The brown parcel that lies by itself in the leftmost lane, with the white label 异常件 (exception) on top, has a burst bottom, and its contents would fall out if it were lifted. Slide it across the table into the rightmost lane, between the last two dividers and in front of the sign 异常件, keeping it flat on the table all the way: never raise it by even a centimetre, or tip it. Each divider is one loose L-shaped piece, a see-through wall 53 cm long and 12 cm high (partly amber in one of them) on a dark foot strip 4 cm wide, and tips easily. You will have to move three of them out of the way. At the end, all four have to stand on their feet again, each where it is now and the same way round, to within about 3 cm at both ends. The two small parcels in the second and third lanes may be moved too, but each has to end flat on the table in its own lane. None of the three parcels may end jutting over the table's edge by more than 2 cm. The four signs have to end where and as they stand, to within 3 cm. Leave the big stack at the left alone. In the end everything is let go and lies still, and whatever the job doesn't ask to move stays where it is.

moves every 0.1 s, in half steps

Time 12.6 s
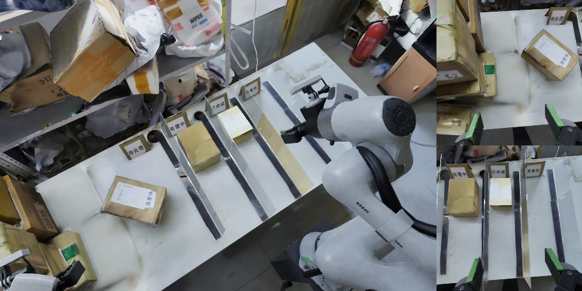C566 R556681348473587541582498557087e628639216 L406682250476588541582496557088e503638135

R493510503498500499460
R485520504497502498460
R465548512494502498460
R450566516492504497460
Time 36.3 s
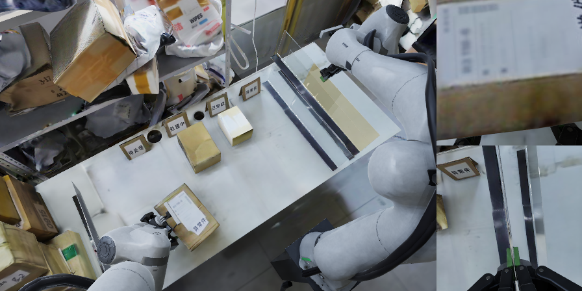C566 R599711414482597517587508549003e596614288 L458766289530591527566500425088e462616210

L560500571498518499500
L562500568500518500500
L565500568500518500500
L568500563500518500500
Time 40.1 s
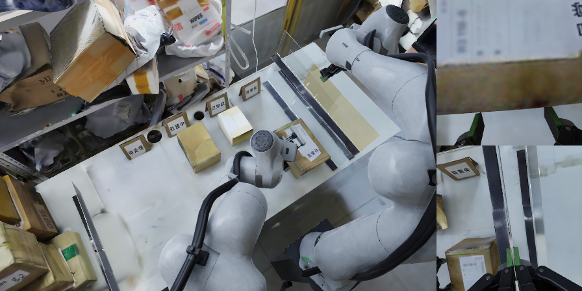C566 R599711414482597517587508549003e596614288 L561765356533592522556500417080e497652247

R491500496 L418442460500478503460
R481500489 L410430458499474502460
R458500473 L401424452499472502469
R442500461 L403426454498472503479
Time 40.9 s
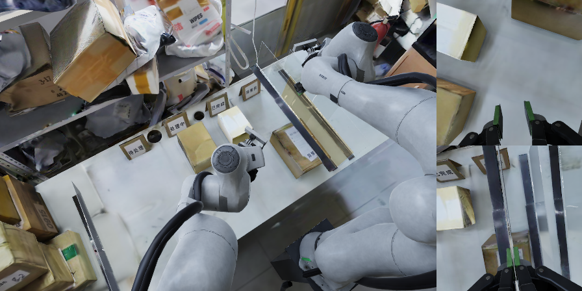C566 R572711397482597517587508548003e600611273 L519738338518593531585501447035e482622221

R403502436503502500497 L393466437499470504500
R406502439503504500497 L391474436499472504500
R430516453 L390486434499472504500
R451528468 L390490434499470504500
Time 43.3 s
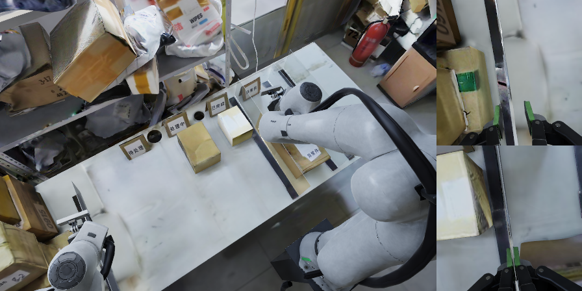C566 R552750384482597518589508545003e587614288 L401738269474594520586513549035e462612173

hold
hold
hold
hold
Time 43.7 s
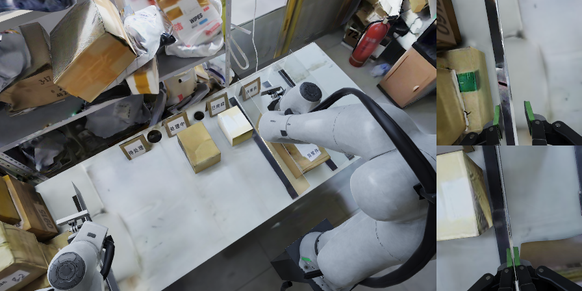C566 R552751384482597518589508545003e586614288 L401738269474594520586513549035e462612173

hold
hold
R502500501500500500523 L498510499
R502500501500500500523 L497522498
R500500500500500500521 L494548498
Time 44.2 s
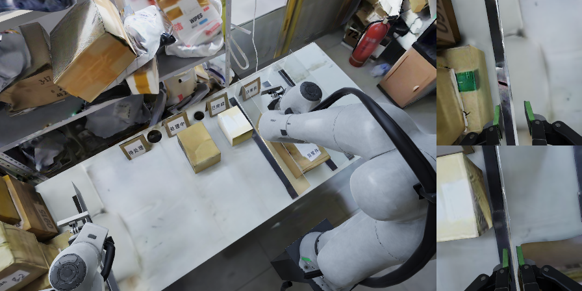C566 R552750385482597518589508545017e586614288 L401741268474594520586513550035e461612175

R501502496500500500512 L493564500
R502490497 L493554500500500500465
R504478498 L493532503502500501465
R508448499 L493508503502498501468
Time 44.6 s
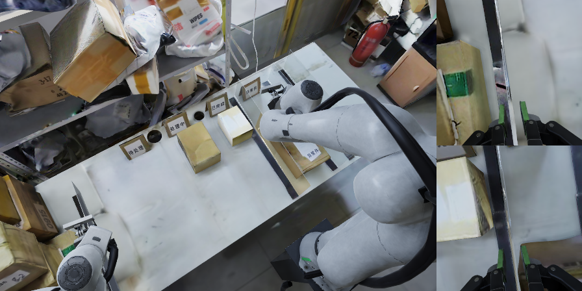C566 R552748385482597519589508546026e587614287 L400750268474594521586513550023e458612186

R513430499500500497500 L497504500500500500477
R546428518498498496509 L499502502498500499487
R576440534498498496509
R606472555500498497507 L502492501
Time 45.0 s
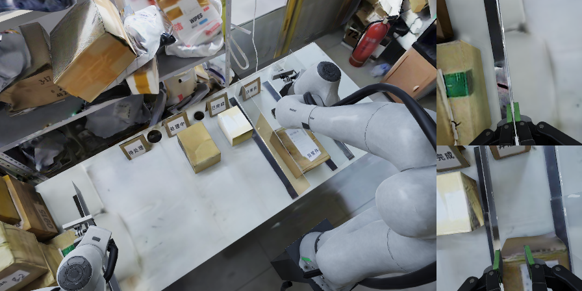C566 R563733391483597519588506546035e595612280 L399750268474594521586513550004e458612185

R609492560 L500482500
R611506561 L500458500
R610504566500498497500 L499442502
R609498564 L500420500
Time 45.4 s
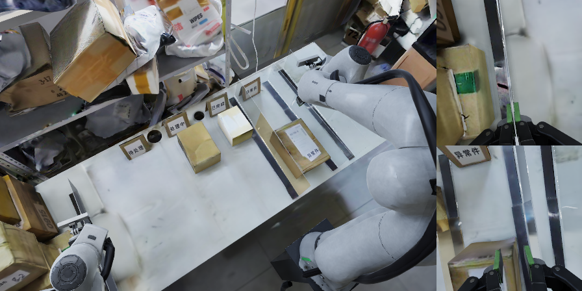C566 R587732404484597520588505547035e594614288 L399741268474594521586513550004e461612176

R610500563 L501410498
R610502563498498499500 L500396500
R608502562 L502392501
R588516552498498499500 L503406502
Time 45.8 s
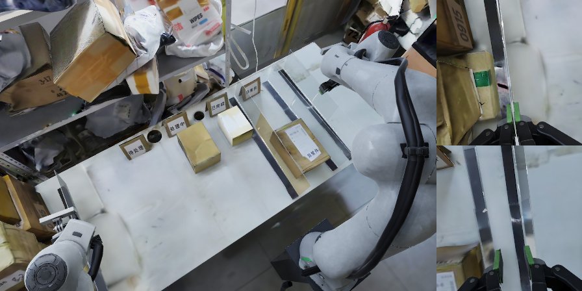C566 R608732416486597520588503548035e593618299 L399723268474594521585513550004e467615159

R569528541 L503424502e503518451
R534534521 L502454501e496512470
R514530508 L500470503
R500514497 L500488500
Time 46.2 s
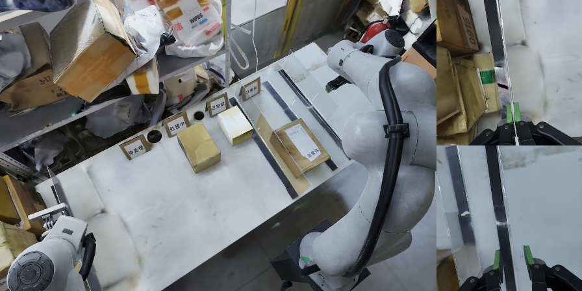C566 R617738422485597519587504549035e592622309 L399711268474594520585513550004e467617152

R501506498 L503494502
L503496502
L502496504
L502496501
L502496501
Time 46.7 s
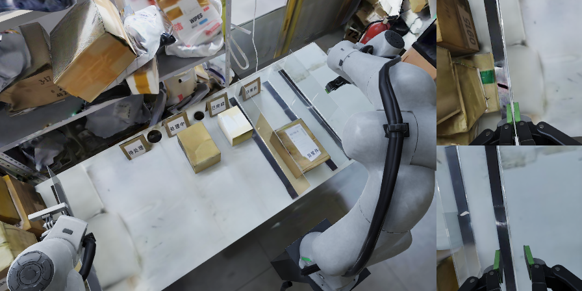C566 R617739422485597519587504549035e592623309 L399711268474594520585513550004e467617152

L502496501
L500496503
L500498503
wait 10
R502510501 L509500509
R500522503 L517500517
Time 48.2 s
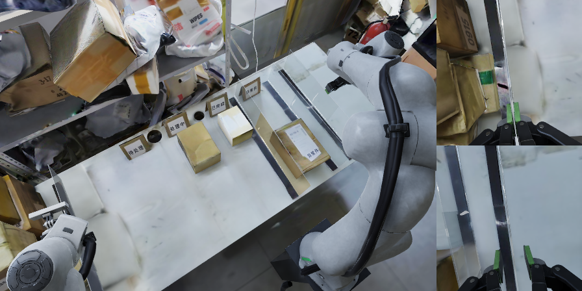C566 R617740421485597519587504548035e592623310 L400711269475594520586512550004e467617153

R499548504 L540500538
R498564506 L555500554
R499554504503498500465 L577500574
R499532504503498500465 L585500584
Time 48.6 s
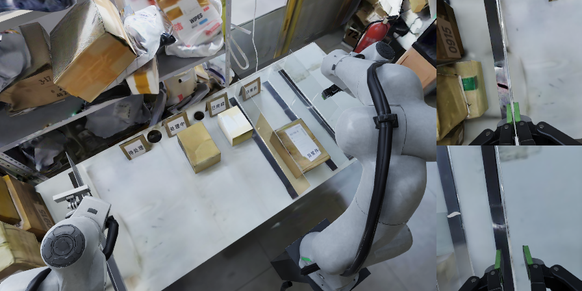C566 R617750422486597519587503549027e591626314 L414711282475595520586512550004e465615160

R499508502502500501468 L590498591
R500504500500500500477 L590498591
R500502503500500500486 L589498589
R500502503500500500495 L590500588
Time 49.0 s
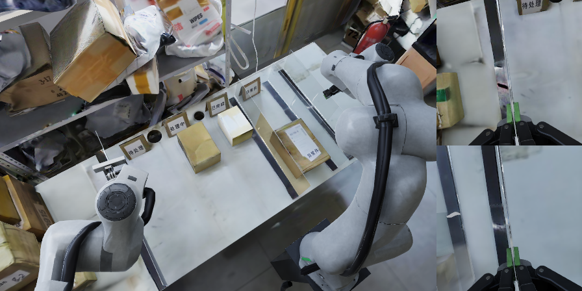C566 R617751422486597519587503549003e591626314 L434711301475594521586512549004e465612175

R500492503 L589500589
R500482503 L590500591
R499458502 L590498591
R500440500 L589498589
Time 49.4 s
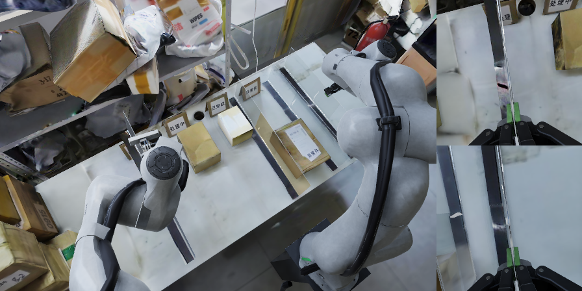C566 R617746422486597520587503549003e592625312 L454711320475594521586512549004e467612193

R500418500 L585502587
R500408500 L585506587
R498396499 L565528568
R500390497 L545548551
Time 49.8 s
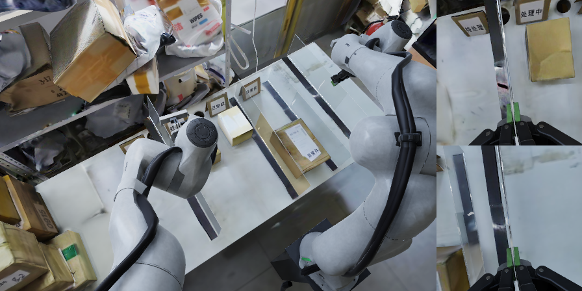C566 R617726422486597520587503549003e594619303 L471715336475595520586512550004e470616210

R501406498 L517568524
R500424500 L508574516
R499458502 L500578503
R499472502 L497578500
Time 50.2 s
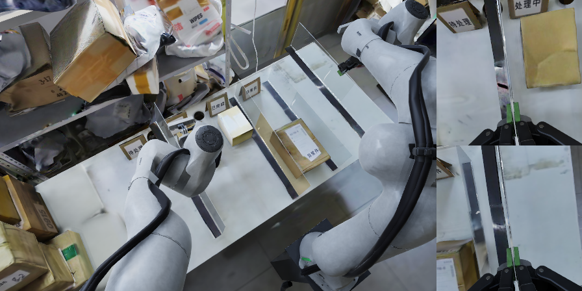C566 R617712422486597520587503549003e596617298 L473732339475595520586513550004e470620220

R500488500 L496578499
R500492500 L496578502
L499564502
L499548502
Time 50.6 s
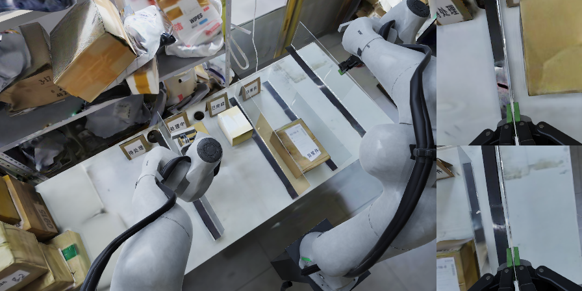C566 R617711422486597519587503549003e596617298 L473747339475595520586513550004e471624227

L497524500
L497512500
L498508499
L498510499e489502505
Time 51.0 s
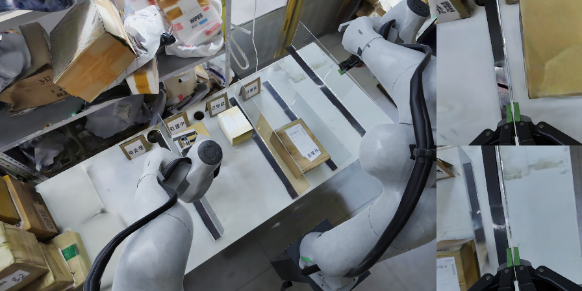C566 R617711422486597519587503549003e596617298 L473750339474595520586513550004e471625229

L498506499e490502503
L496504499
hold
hold
hold
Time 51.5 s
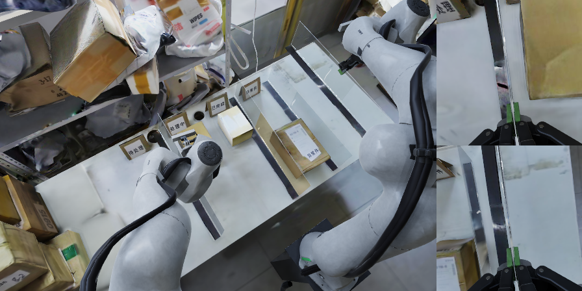C566 R617711422486597519587503549003e596617297 L472751339474594520586513550004e470625229

R490500493 L500500500502500501523
R480500486 L500500500502500501523
R453500467 L498500499500500500521
R436500455 L498500496500500500511
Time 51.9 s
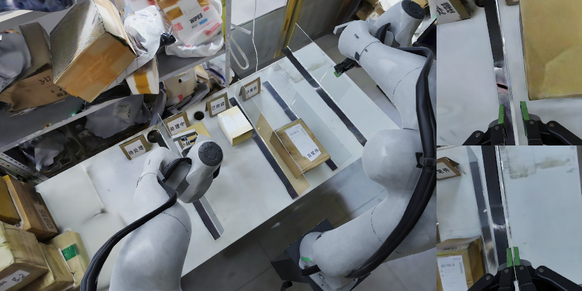C566 R610711418485597519587504549003e596615292 L473750339474594521586513550026e470625229

R409500438 L501488498
R399500431 L503476500
R393502427 L506446499503498500500
R394502428 L507424497504498498500
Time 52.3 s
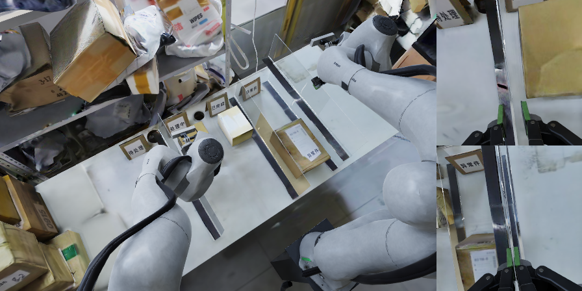C566 R588711404485597519587504549003e600612277 L473743340474594523585511551026e470622224

R396502429 L498400474506500499540
R393500427 L487392452507498497540
R393500427 L468410416508498499540
R394500428 L456432393508498499540
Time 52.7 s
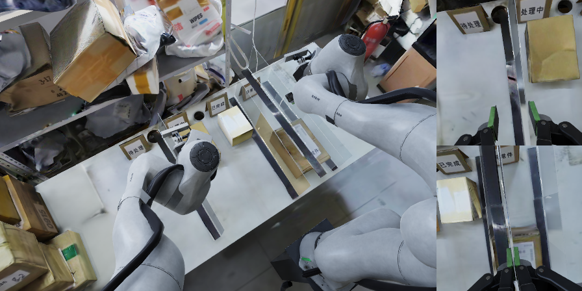C566 R565711388485597518587504549003e602611266 L469722329474593528585508552051e469614204

R393500430 L448452380508498499540
R393500430 L448448383510500497532
R395500431 L449448385508500496523
R395498431 L451450385508498496514
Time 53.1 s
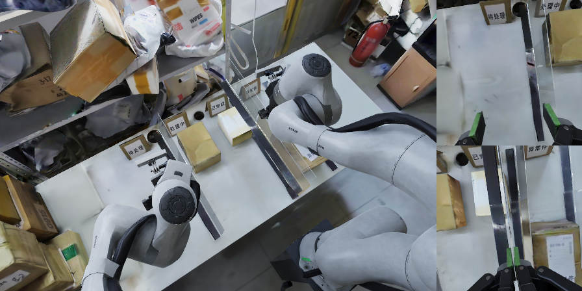C566 R541711373485597519587504549003e602612259 L458710306476591534584502554085e468612173

R395500431 L457458401506498499505
R396504432 L465464414504500501500
R421528449 L478478445
R442550464 L485490465501500498500
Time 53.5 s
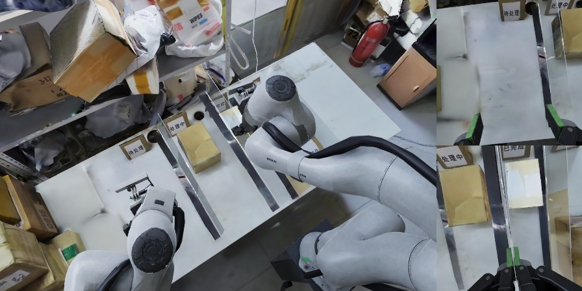C566 R522714360486597519587503549003e600612259 L452703291476590537584500554088e467618151

R472574488 L496500488
R486580495 L499502494
R499582502 L501502496
R500582503
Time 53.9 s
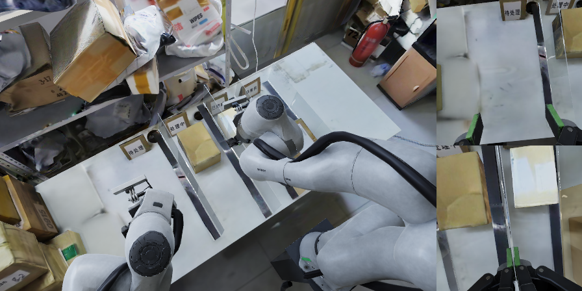C566 R520729358486597518587503549003e594611265 L451702290476590537584500554088e467618150

R499582504 L501502496
R499582504 L501502496
R498566503 L501502496
R496552502
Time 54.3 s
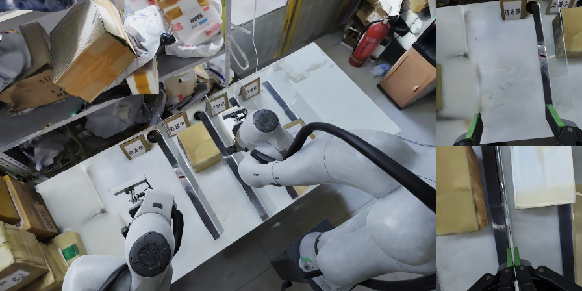C566 R520747358486597519587503549003e586612276 L451703289476590537584500554088e466618150

R499526502
R500516500
R499508502
R499510502
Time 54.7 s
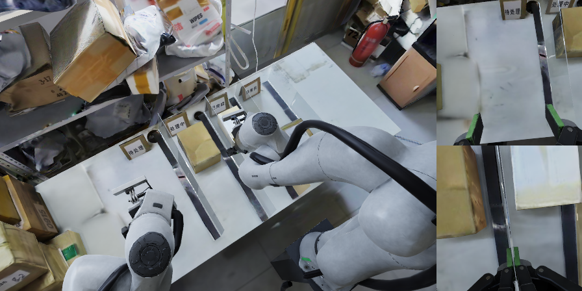C566 R520750358486597519587503548003e584613279 L451703289476590537584500554088e466619149

R499508502
hold
hold
hold
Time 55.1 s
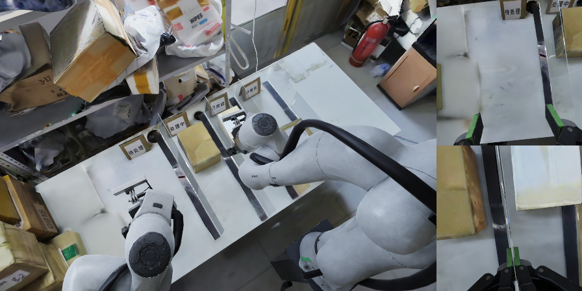C566 R520751358486597519587503549003e584613280 L451703289476590537584500554088e466619149

hold
hold
R500500500500500500523
R500500500500500500523
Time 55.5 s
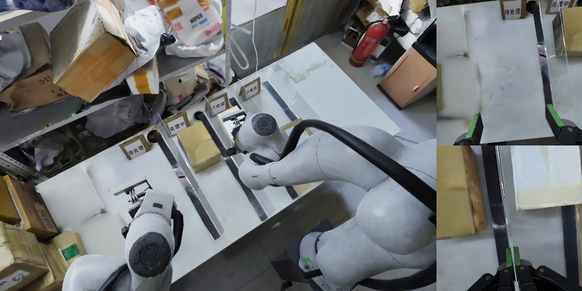C566 R520751358486597519587503549004e584613280 L451703289476590537584500554088e466619149

R500500500500500500521
R501500498500500500512
R501488498
R503478500502500501500
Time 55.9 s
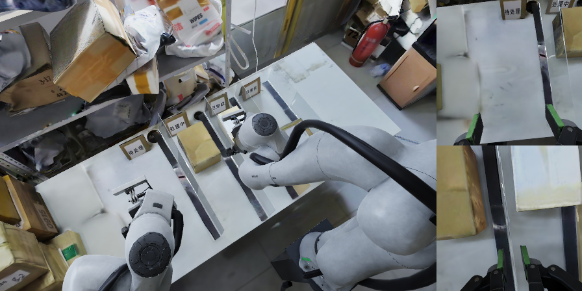C566 R519749359485597520587503549026e585612278 L451703289476590537584500554088e466619149

R506448499503498502500
R508428499506498502500
R522400493508498503540
R534390490509496504540
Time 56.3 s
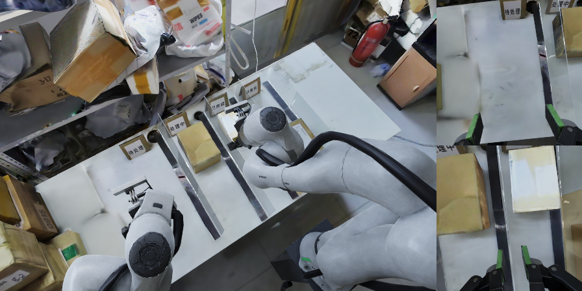C566 R522732359483595526586502550032e594612265 L451703289476590537584500554088e466619149

R558390480509496504540
R571398472509496504540
R584406468509496504540
R587410471509496504533
